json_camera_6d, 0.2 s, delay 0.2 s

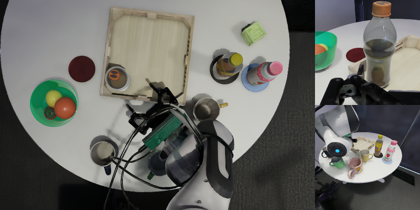R -57 -32 945, -64 -69 35, 74 -67 4, 88. Camera 1078, 1 -5 -100
{"arm": {"position": [-0.057, -0.032, 0.945], "rotation": [-0.205, -0.287, -0.936, 0.742, -0.669, 0.043], "gripper": 0.088}}

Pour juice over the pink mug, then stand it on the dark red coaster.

{"arm": {"position": [-0.073, -0.032, 0.947], "rotation": [-0.205, -0.273, -0.940, 0.710, -0.703, 0.049], "gripper": 0.088}}
